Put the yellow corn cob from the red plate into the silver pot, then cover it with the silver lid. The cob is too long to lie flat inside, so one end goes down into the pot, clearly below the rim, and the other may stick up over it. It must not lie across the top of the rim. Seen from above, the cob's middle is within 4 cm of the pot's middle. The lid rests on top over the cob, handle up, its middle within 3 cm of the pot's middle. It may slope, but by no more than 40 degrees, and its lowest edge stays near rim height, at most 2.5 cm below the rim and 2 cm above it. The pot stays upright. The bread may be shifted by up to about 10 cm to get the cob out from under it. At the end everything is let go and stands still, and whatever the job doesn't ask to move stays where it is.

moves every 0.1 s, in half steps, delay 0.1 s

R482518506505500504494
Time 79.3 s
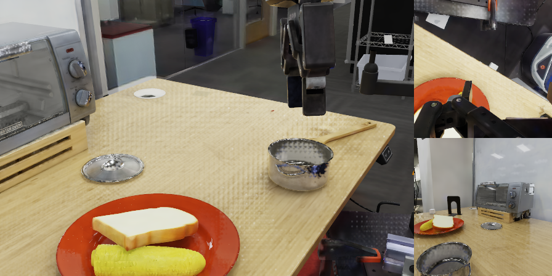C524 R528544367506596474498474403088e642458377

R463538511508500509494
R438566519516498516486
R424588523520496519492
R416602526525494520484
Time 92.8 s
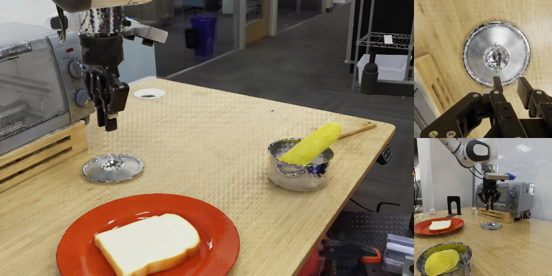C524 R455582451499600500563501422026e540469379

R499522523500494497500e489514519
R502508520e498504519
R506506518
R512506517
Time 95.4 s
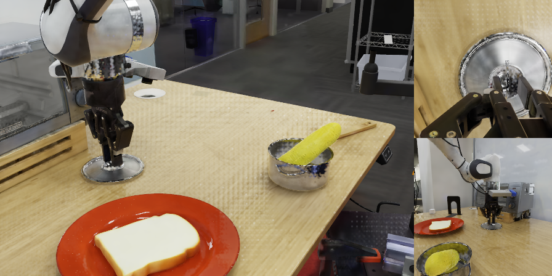C524 R455600453502600500568499427026e532478383

R500506500499500504474
R504506498500500503476
R503502497500500500486
R500500497500500500495
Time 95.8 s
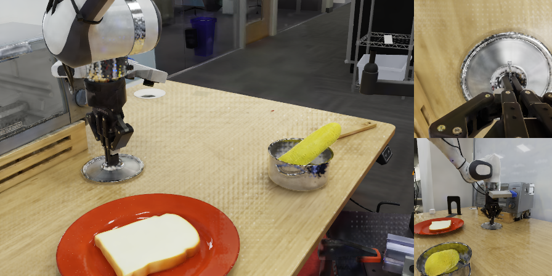C524 R455601454500600500568500427004e532478383

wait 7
R501466498
R501434498
R518392497
R538358495
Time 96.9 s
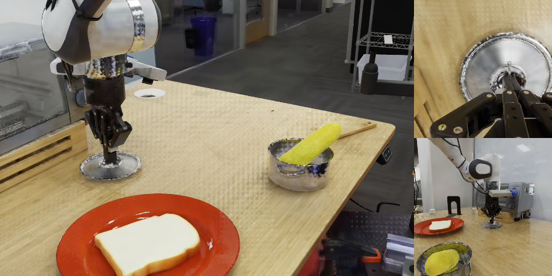C524 R454598454499600500568501427003e534477382

R583358488502502491497
R620372480501504486497
R654410471501504483497
R670440464501504483497e642398504
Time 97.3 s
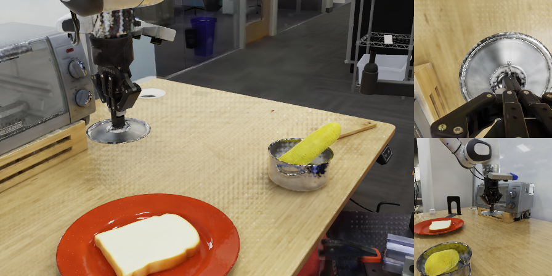C524 R462580454501600503569501428003e544466380

R678458460501504486497e658404519
R677464462503504487497
R671464463502504491497
R666464463502506494497
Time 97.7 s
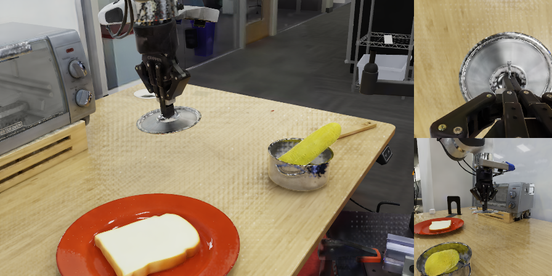C524 R487574451512599505569496428003e562454381

R661464462501506496497
R658462462500506497497
R657460464498506499497
R658458472501506498497
